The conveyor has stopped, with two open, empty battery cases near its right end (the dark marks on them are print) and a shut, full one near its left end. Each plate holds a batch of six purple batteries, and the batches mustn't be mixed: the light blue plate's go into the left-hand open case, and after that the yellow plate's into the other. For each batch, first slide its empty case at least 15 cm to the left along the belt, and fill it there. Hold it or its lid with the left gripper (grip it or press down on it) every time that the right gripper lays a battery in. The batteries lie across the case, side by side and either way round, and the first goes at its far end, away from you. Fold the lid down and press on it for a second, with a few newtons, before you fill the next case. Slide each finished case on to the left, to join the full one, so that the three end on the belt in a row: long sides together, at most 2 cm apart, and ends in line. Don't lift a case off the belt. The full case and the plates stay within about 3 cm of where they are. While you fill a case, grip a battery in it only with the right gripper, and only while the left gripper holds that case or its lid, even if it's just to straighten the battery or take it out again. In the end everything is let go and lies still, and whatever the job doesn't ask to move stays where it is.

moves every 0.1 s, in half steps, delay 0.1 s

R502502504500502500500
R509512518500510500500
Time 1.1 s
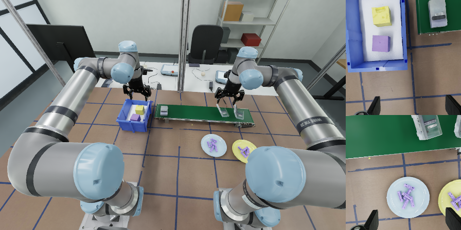C549 R579648404499600502599501488087 L451645404499600502599502489087

R518526535500522498500
R529542559500536498500
R542560582500550496500
R555578602500564496500
R566596617502576496500
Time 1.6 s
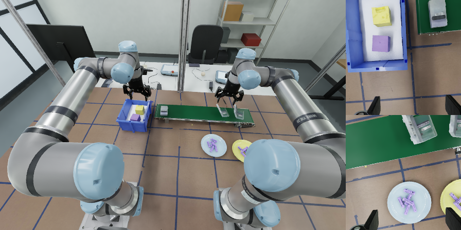C549 R581652408499600501598501478087 L451645404499600502599502489087

R576612627502586494500
R584626632504592494500
R592638634504596494500
R596648630504598494500
R598652624504598494500
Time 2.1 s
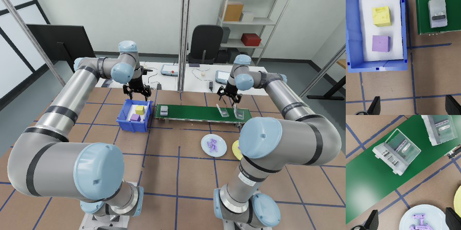C549 R593670428503600502577499436087 L451645404499600502599502489087

R595652614504596494500
R591648600506590494500
R584638586506582494500
R573624573506572496500
R561602557504558496500
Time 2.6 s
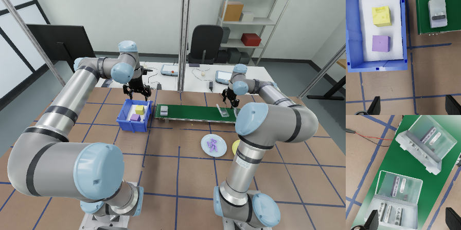C549 R606692444507600501539499408087 L451645404499600502599502489087

R546576540504542498500
R529548527502528498500
R519528515502516498500
R510514510502508498500
R506506506
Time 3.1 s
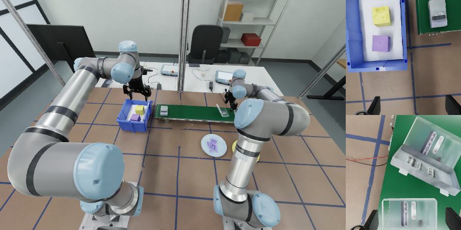C549 R613703450508600501518500402087 L451645404499600502599502489087

R504502504
hold
hold
hold
hold
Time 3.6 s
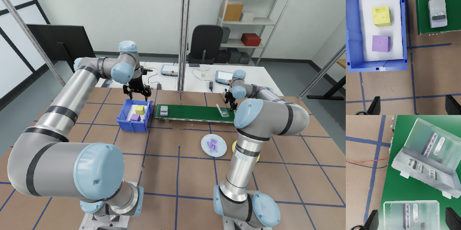C549 R613704451509600502517500401087 L451645404499600502599502489087

hold
R508508500501500486462
R514516499505500470462
R520524501508500456462
R524528501509500445490
R526530503511500439475
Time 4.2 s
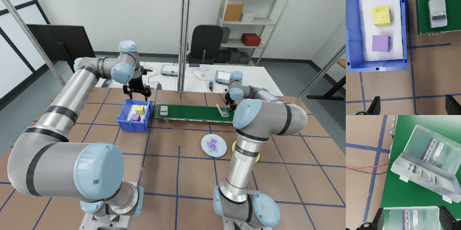C549 R615705451519598503517500401066 L451645404499600502599502489087

R526530503511500437491
R520534503510500449500
R514536501506500462500
R500534500503500476500
R488530497501500488500
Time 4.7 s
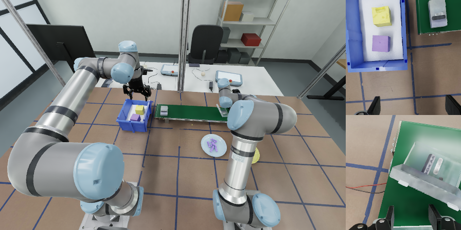C549 R619710451545589508517500401049 L451645404499600502599502489087

R474522495500498498500
R462512494500498504500
R456506492498500510500
R450504492499500512500
R447502490497500514500
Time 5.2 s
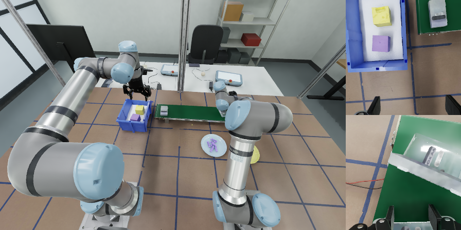C549 R616714451548587508517500401049 L451645404499600502599502489087

R447498490499502516500
R448496492499502516500
R448496492499502516500
R448496492499504516500
R448496492499504516500
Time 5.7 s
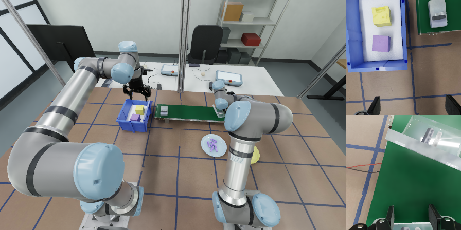C549 R608714449541591506516500401049 L451645404499600502599502489087

R446496493499504516500
R446496493499506516500
R446496493499506516500
R446496493499506516500
R448496492499508516500
